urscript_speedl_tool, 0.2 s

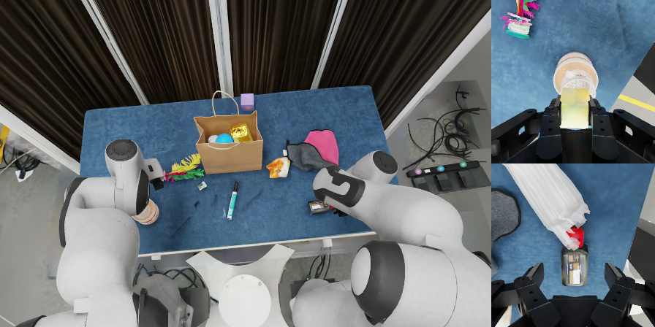R 283 1078 284, -17 98 -4, 18 0 -98, 74. L -360 1006 266, -20 97 -11, 43 -1 -90, 27. Camera 1165, -1 93 36, 100 1 0

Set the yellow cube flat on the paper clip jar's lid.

speedl(in_tool([0.000, 0.000, 0.000, 0.00, 0.00, 0.00]), a=5) # right
rq_move(34) # right
speedl(in_tool([-0.001, -0.003, -0.001, -0.02, -0.01, -0.02]), a=5) # left
rq_move(254) # left
